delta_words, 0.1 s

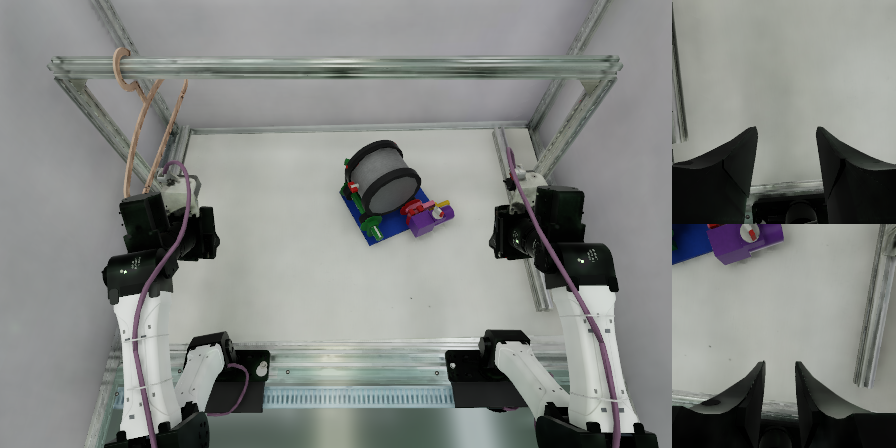R 310 717 379, -10 71 69, 99 2 12, 26. L -300 698 382, 6 67 74, 100 -1 -8, 48. Camera 969, -3 86 51, 100 4 0

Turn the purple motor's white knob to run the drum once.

R right 5 up 19 away 11 tipaway 4 tipright 1 open 1 L right 0 open 1
